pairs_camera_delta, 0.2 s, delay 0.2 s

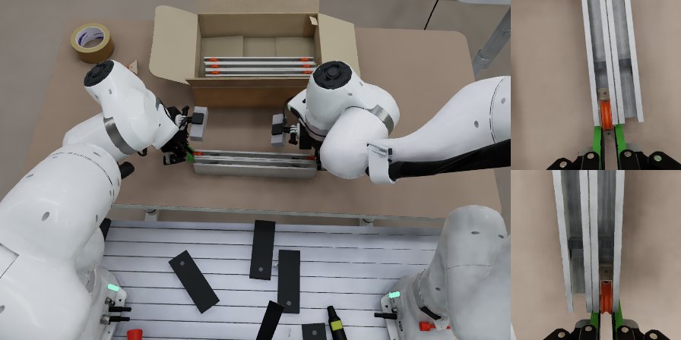R 161 -24 1106, 6 44 90, 4 -90 43, 13. L -166 -39 1107, 37 42 83, -6 90 -43, 13. Camera 1026, 0 -43 -90

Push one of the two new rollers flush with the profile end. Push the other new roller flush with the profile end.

R: position x=+12 y=+1 z=+1 rotation rx=+0.2 ry=-4.0 rz=+2.2 grip=+11 | L: position x=-11 y=+1 z=+4 rotation rx=-0.3 ry=+1.8 rz=-1.0 grip=+11
